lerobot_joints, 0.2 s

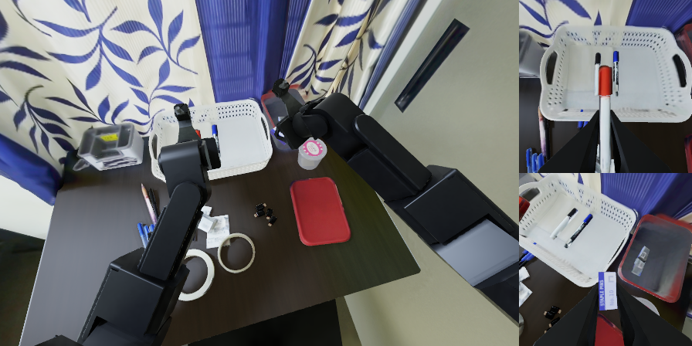R joints -32 20 44 -97 -36 0 68, 582 -32 140, 44 43 -79, 71 -70 1, 24. L joints 7 -6 -22 112 -10 35 -83, 517 172 128, 61 14 -78, 24 -97 1, 15. Torso joints 63. Base. Camera 220 24 553, 50 0 -86, 0 -100 0
{"right_j1.pos": -32.2, "right_j2.pos": 19.9, "right_j3.pos": 44.0, "right_j4.pos": -96.7, "right_j5.pos": -36.2, "right_j6.pos": -0.2, "right_j7.pos": 68.0, "right_grip.pos": 24, "left_j1.pos": 6.8, "left_j2.pos": -5.7, "left_j3.pos": -21.7, "left_j4.pos": 112.0, "left_j5.pos": -10.0, "left_j6.pos": 34.5, "left_j7.pos": -83.1, "left_grip.pos": 15, "t1.pos": 63.2, "forward.pos": 0.0, "left.pos": 0.0, "turn_left.pos": 0.0}

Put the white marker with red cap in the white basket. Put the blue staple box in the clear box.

{"right_j1.pos": -32.2, "right_j2.pos": 18.9, "right_j3.pos": 42.9, "right_j4.pos": -95.1, "right_j5.pos": -34.0, "right_j6.pos": -4.5, "right_j7.pos": 68.6, "right_grip.pos": 12, "left_j1.pos": 8.9, "left_j2.pos": -4.1, "left_j3.pos": -21.2, "left_j4.pos": 108.3, "left_j5.pos": -10.0, "left_j6.pos": 32.3, "left_j7.pos": -81.5, "left_grip.pos": 8, "t1.pos": 63.2, "forward.pos": 0.0, "left.pos": 0.0, "turn_left.pos": 0.0}
